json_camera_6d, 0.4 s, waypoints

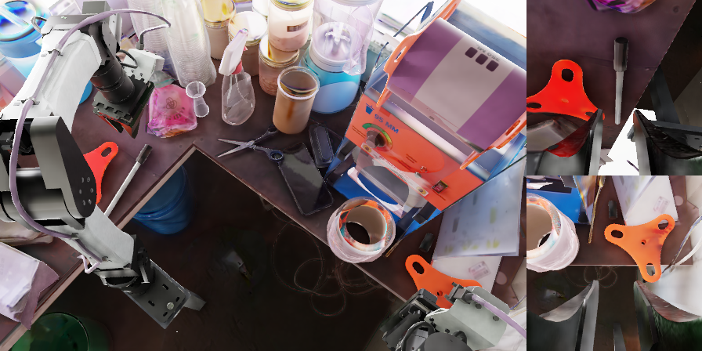R 236 200 556, 53 -43 73, 79 56 -24, 34. L -279 -98 775, 3 32 95, 91 38 -16, 29. Camera 798, 0 -38 -92
{"right": {"position": [0.236, 0.200, 0.556], "rotation": [0.305, -0.708, -0.637, 0.792, 0.559, -0.243], "gripper": 0.034}, "left": {"position": [-0.279, -0.098, 0.775], "rotation": [0.410, -0.869, 0.277, 0.911, 0.380, -0.158], "gripper": 0.029}}

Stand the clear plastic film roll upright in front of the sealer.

{"right": {"position": [0.238, 0.201, 0.558], "rotation": [0.306, -0.716, -0.628, 0.793, 0.556, -0.247], "gripper": 0.034}, "left": {"position": [-0.279, -0.096, 0.752], "rotation": [0.421, -0.862, 0.283, 0.906, 0.386, -0.172], "gripper": 0.030}}
